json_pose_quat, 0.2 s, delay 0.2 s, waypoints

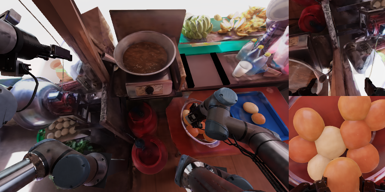R 314 -212 106, -2 18 -98, -100 -8 0, 54. L 374 371 513, 49 1 -87, -1 100 1, 87. Camera 73 2 843, 45 9 -89, 11 -99 -5
{"right": {"position": [0.314, -0.212, 0.106], "rotation": [0.060, -0.732, 0.675, 0.068], "gripper": 0.054}, "left": {"position": [0.374, 0.371, 0.513], "rotation": [0.256, -0.002, 0.967, 0.005], "gripper": 0.087}}

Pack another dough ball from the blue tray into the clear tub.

{"right": {"position": [0.314, -0.214, 0.080], "rotation": [0.060, -0.730, 0.677, 0.067]}, "left": {"gripper": 0.088}}
